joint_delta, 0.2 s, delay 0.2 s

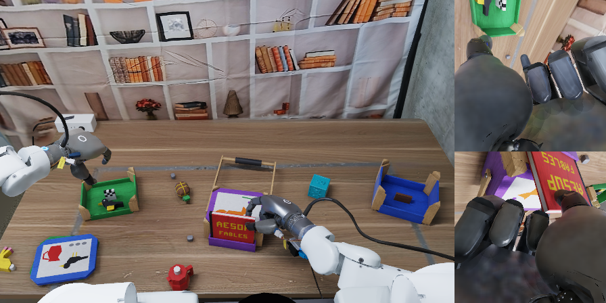R joints -53 -60 -48 -139 -7 -39 -14, 435 -18 131, 15 58 -80, -97 23 -2, 9, tips -54 -155 228, -54 -172 227, -28 -136 138, -7 -141 132, 7 -152 120. L joints 62 66 -14 -101 45 -36 -20, 546 383 228, 29 21 -93, 93 -28 23, 51, tips -70 137 222, -70 199 222, -32 148 126, -15 158 120, 5 162 111. Camera -182 47 963, 73 -2 -68, -4 -100 -1

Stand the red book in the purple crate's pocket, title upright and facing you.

R496506491516493509493491t500500500i500500500m500500500 L500500500500500500500502t500500500i500500500r500500500
